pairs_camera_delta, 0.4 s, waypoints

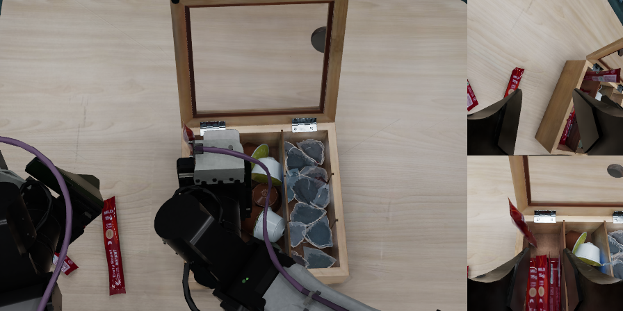R -25 14 965, -4 -76 64, 100 -5 1, 38. L -209 51 920, -3 -55 83, 73 -58 -36, 60. Camera 1058, 0 -32 -95

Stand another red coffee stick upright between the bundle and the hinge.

R: position x=+79 y=+8 z=-13 rotation rx=-4.0 ry=-10.4 rz=+5.6 grip=+5 | L: position x=+3 y=+4 z=+14 rotation rx=-10.8 ry=+0.5 rz=+6.9 grip=-5
